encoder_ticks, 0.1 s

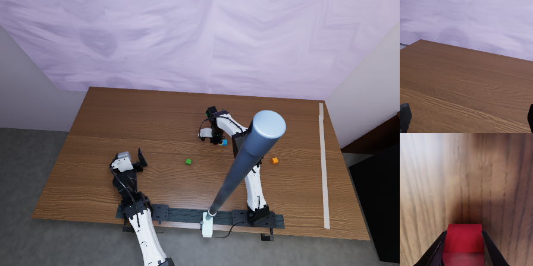R joints 24 135 103 -59 0 -66, 401 -66 20, -2 0 -100, 100 1 -2, 25. L joints 30 4 4 -8 14 -1, 223 336 206, 95 29 -11, 29 -95 7, 96. Camera -100 18 1009, 49 1 -87, 5 -100 2
2321,3585,3215,1378,2047,1298,25,2385,2093,2095,1963,2203,2032,96

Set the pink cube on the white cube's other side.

2321,3579,3203,1388,2049,1297,40,2385,2093,2095,1963,2203,2032,96
